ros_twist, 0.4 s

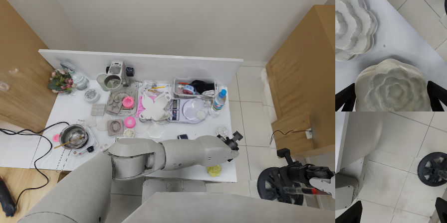R 207 -449 136, 15 4 -99, 29 -96 0, 89. L 337 -244 30, 20 -21 -96, -75 -66 -1, 84. Base. Head 0 66. Camera 160 60 935, 40 0 -92, 1 -100 1

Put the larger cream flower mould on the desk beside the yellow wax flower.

right_twist: {linear: {x: -0.002, y: -0.004, z: -0.001}, angular: {x: -0.01, y: 0.00, z: 0.00}}
right_gripper: {position: 0.090}
left_twist: {linear: {x: 0.003, y: -0.008, z: 0.003}, angular: {x: -0.03, y: -0.01, z: 0.01}}
left_gripper: {position: 0.090}
cmd_vel: {linear: {x: 0.000, y: 0.000}, angular: {z: 0.000}}
head: {pan: 0.00, tilt: 0.00}
